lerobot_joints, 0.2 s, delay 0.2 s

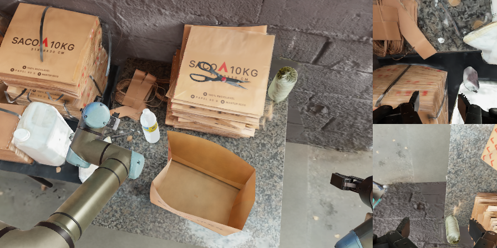R joints 45 -126 110 -95 -72 -41, 372 -369 423, 45 1 -89, 0 100 1, 87. L joints 79 -86 125 -146 -63 -88, 534 467 156, 33 39 -86, -94 19 -28, 58. Camera 92 22 1254, 39 7 -92, 18 -98 0
{"right_j1.pos": 44.8, "right_j2.pos": -126.0, "right_j3.pos": 110.4, "right_j4.pos": -94.7, "right_j5.pos": -71.5, "right_j6.pos": -40.6, "right_grip.pos": 100, "left_j1.pos": 79.5, "left_j2.pos": -86.3, "left_j3.pos": 125.1, "left_j4.pos": -146.3, "left_j5.pos": -63.3, "left_j6.pos": -87.9, "left_grip.pos": 66}

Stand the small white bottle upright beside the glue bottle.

{"right_j1.pos": 44.8, "right_j2.pos": -126.0, "right_j3.pos": 110.4, "right_j4.pos": -94.7, "right_j5.pos": -71.5, "right_j6.pos": -40.6, "right_grip.pos": 100, "left_j1.pos": 88.8, "left_j2.pos": -74.7, "left_j3.pos": 117.4, "left_j4.pos": -134.6, "left_j5.pos": -68.6, "left_j6.pos": -112.7, "left_grip.pos": 66}
